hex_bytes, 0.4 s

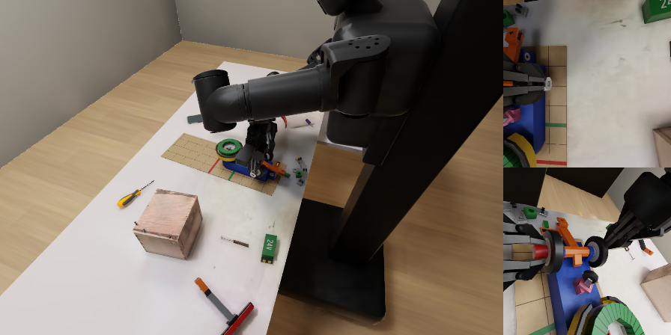R 72 773 834, 4 61 -79, -79 50 36, 23. L 12 740 696, -5 100 1, -91 -5 41, 6. Camera 851, 0 73 68, 100 0 0

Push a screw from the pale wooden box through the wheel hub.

800800800800800800FFF800801839800800800FFF
